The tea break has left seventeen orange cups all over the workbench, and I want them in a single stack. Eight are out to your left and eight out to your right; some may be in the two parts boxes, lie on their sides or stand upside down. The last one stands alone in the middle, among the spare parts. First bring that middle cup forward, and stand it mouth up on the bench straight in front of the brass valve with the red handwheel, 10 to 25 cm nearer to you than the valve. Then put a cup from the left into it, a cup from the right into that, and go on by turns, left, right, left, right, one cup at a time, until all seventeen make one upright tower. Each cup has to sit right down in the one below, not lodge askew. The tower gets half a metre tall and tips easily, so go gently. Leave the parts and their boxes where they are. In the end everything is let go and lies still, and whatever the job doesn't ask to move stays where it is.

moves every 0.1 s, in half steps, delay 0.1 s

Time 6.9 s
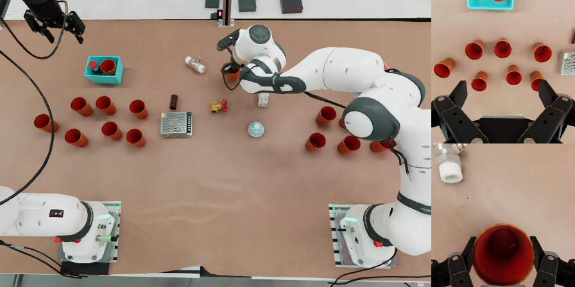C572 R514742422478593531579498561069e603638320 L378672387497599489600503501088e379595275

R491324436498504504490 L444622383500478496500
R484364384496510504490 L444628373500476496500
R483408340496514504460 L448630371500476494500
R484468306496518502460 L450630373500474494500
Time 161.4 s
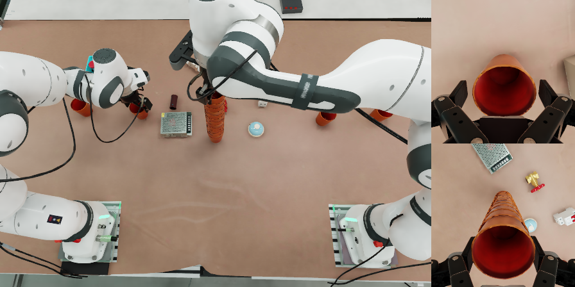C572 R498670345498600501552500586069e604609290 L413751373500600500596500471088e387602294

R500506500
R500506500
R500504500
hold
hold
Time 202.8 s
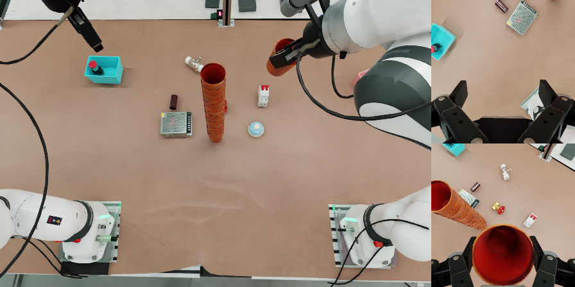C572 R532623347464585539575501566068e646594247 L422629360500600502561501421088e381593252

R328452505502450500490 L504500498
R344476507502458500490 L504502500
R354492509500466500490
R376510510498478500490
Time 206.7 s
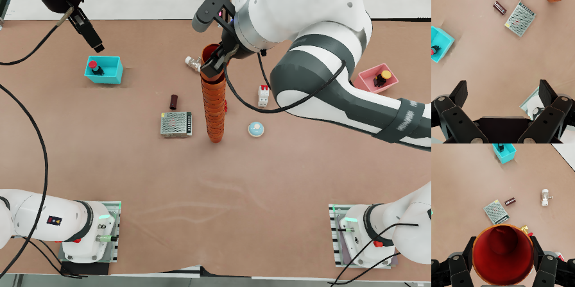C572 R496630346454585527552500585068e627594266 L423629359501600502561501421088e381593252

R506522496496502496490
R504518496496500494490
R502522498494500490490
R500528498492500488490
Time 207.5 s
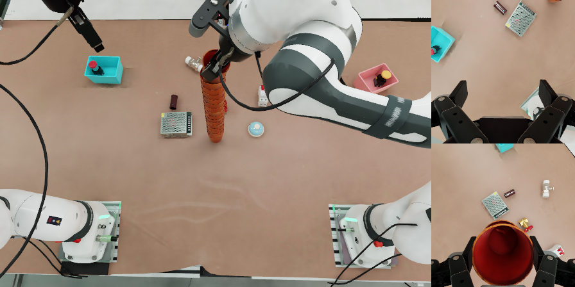C572 R496635346461589524553500585068e624595269 L423629360501600502561501421088e381593252

R490510502492500490490
R490512502492498488490
R490508500494498490490
R488510500494498490490
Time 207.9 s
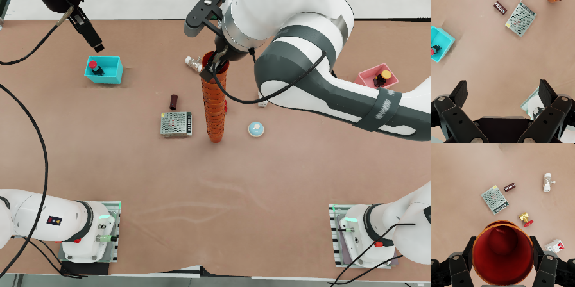C572 R496637346466592521553500585068e621596272 L423629360501600502561501421088e381593252

R488512500492500490490
R490508498494500492490
R490508500494500494490
R490508500494498494490
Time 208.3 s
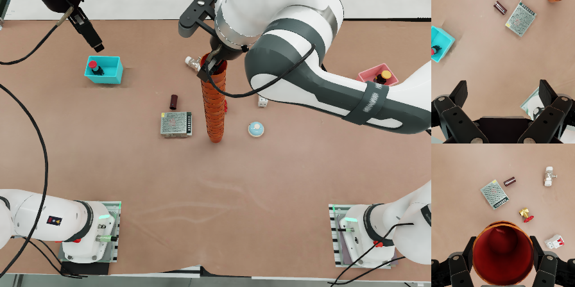C572 R495639347470594518553500585068e617598275 L423629360501600502561501421088e381593252

R490510500494498494490
R490510500496498494490
R490512500
R492514498
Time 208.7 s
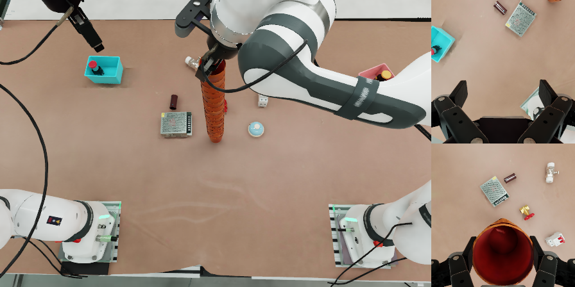C572 R494641348473595517553500585068e615599277 L423629360501600502561501421088e381593252

R494514496
R498520494
R498526494
R498528494
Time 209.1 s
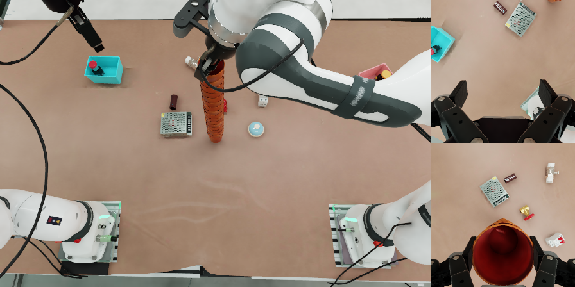C572 R494642348473595517553500585068e614600277 L423629360501600502561501421088e381593252

R498532494
R500500500
hold
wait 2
R500500500500500500521
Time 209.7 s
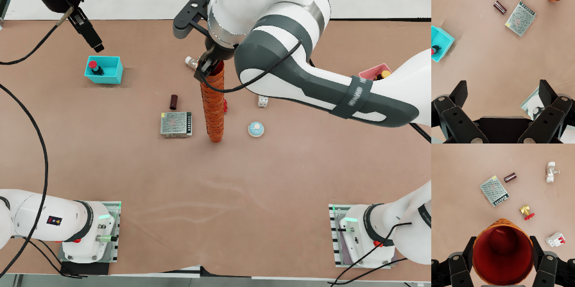C572 R494642348473595517553500585068e614600278 L423629360501600502561501421088e381593252

R500500500500500500521
R500500500500500500521
R500500500500500500515
hold
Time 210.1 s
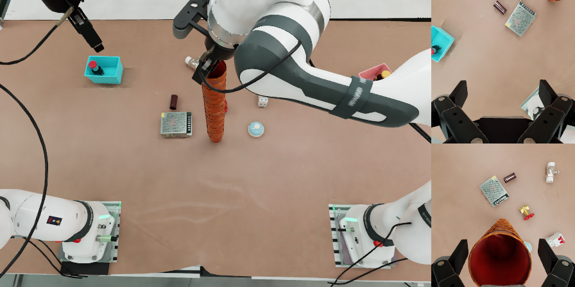C572 R494642348473595517552500585088e614600278 L423629360501600502561501421088e381593252

hold
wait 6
R502496498
R502490498
R506466496
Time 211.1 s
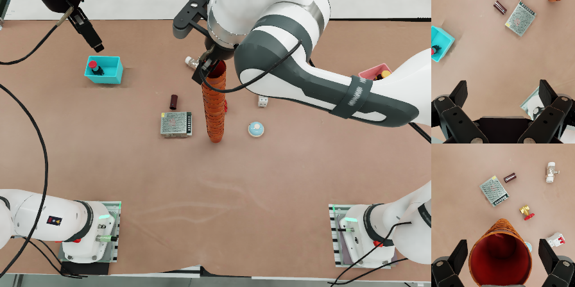C572 R494642348473595517553500585088e614600278 L423629360501600502561501421088e381593252

R510446494
R526418490
R538400491
R570410493
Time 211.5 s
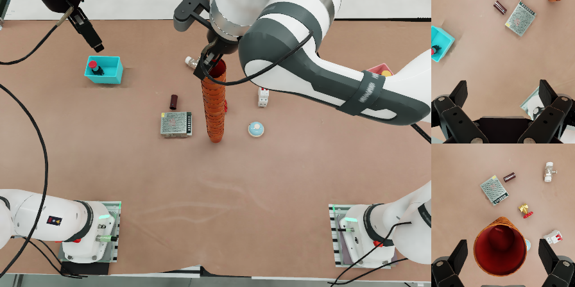C572 R496633347474595517553500585088e615599277 L423629360501600502561501421088e381593252

R598426494
R612452492
R618472486498496502500
R610492480
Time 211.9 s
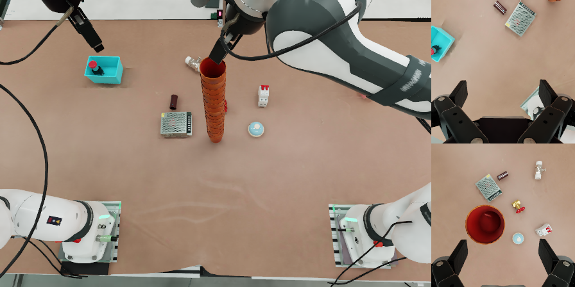C572 R508622349474595519555499584088e619597275 L423629360501600502561501421088e381593252

R604504478496496502500
R588510478496496504500
R576512479496496504500
R560512481498494506500
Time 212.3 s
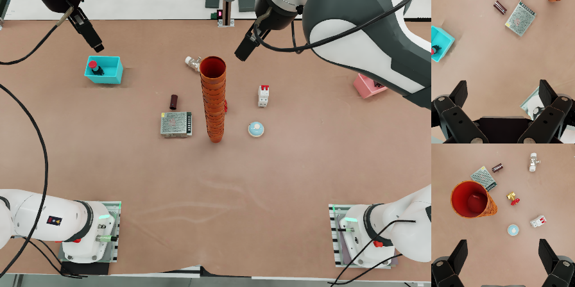C572 R521621349476595518555499583088e627594269 L423629360501600502561501421088e381593252

R548510483498494506500
R536508485498494506500
R526506487500494508500
R518504488500494508500
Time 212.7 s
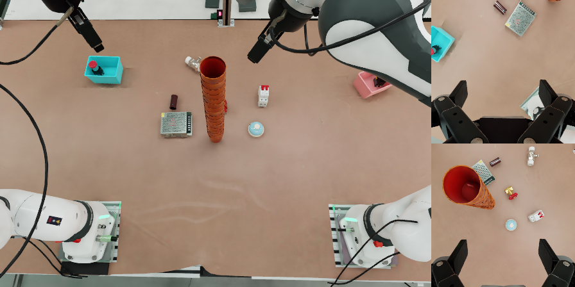C572 R525622348477596518555498583088e630594266 L423629360501600502561501421088e381593252

R514504488498494508500
R512504490498496508500
R512502490498496508500
R510502490498496508500
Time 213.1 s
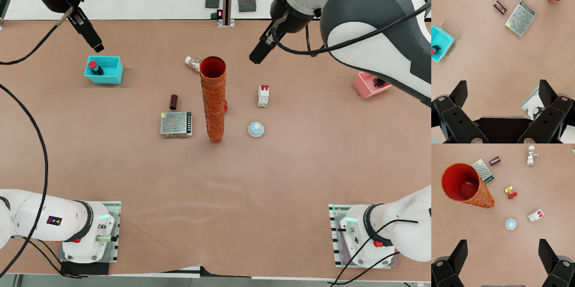C572 R525622348475595517555499584088e631593265 L423629360501600502561501421088e381593252

R512504490500496506500
R512510490
R508514492
R502514494
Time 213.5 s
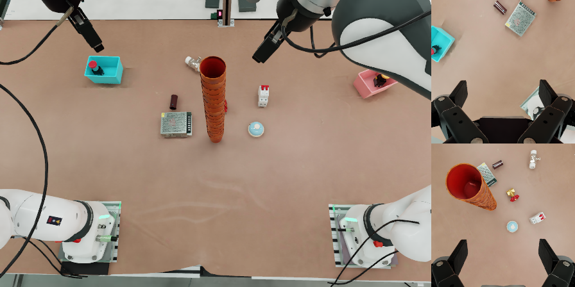C572 R527621347473595517554500584088e633593263 L423629360501600502561501421088e381593252

R498510500
R494504502
R494500504
R494498504
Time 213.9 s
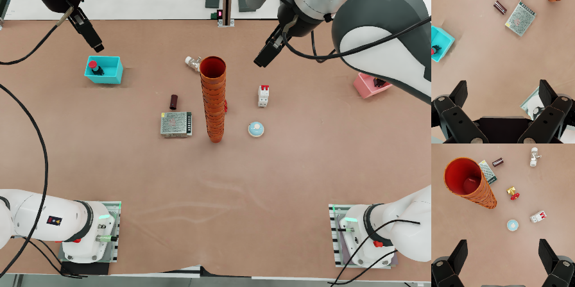C572 R528623346473595517553500584088e634593262 L423629360501600502561501421088e381593252

R494496502
R494496502
R494498502
R494498502
R494496502
R494496502
R494498502
R496500502
R496502502
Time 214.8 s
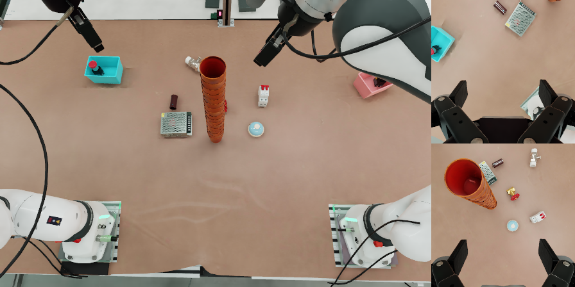C572 R527622346473595517553500585088e634593262 L423629360501600502561501421088e381593252

R496502502
hold
hold
hold
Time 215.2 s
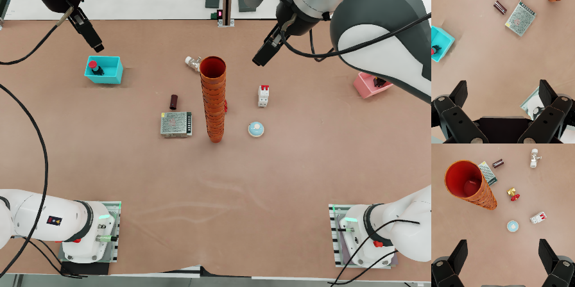C572 R526623347473595517553500585088e633593263 L423629360501600502561501421088e381593252

hold
R504500498
R504500498
R504500498
R504500498
R504500498
R504500498
hold
